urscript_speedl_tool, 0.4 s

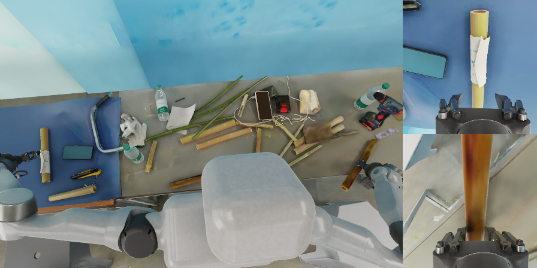R 827 1185 256, 33 87 37, -75 0 66, 36. L -840 1081 289, -13 87 48, -96 0 -27, 64. Camera 1198, -1 94 34, 100 1 0

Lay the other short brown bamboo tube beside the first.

speedl(in_tool([-0.018, 0.001, -0.029, 0.01, -0.01, 0.00]), a=5) # right
rq_move(255) # right
speedl(in_tool([0.000, 0.000, 0.000, 0.00, 0.00, 0.00]), a=5) # left
rq_move(72) # left
